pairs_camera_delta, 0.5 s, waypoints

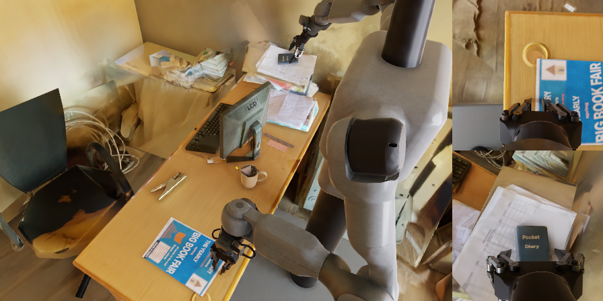R 338 -502 1613, -34 40 85, 6 -90 44, 89. L -26 402 1013, -21 78 59, -86 -44 28, 24. Camera 1024, 0 -69 -72

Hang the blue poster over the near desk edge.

R: position x=-4 y=+5 z=+12 rotation rx=+0.0 ry=+0.4 rz=-0.5 grip=-13 | L: position x=-1 y=+3 z=+3 rotation rx=+0.1 ry=-0.1 rz=+0.3 grip=-21
